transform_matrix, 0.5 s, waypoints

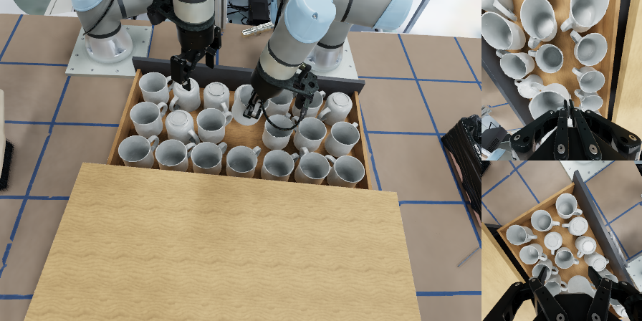R 339 -40 241, -1 0 -100, -82 57 0, 87. L 400 83 193, -9 -24 -97, 96 -28 -3, 8. Camera 878 14 795, -49 7 -87, 2 100 7
right matrix: -0.573 -0.820 -0.006 0.339 -0.820 0.573 -0.002 -0.040 0.005 0.004 -1.000 0.241; gripper: 0.087
left matrix: 0.262 0.960 -0.094 0.400 0.931 -0.277 -0.237 0.083 -0.253 -0.026 -0.967 0.193; gripper: 0.008

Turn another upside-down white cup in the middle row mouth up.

right matrix: -0.571 -0.821 -0.005 0.339 -0.821 0.571 -0.003 -0.046 0.006 0.002 -1.000 0.241; gripper: 0.088
left matrix: 0.095 0.995 -0.005 0.400 0.995 -0.095 -0.014 0.081 -0.015 -0.004 -1.000 0.189; gripper: 0.000
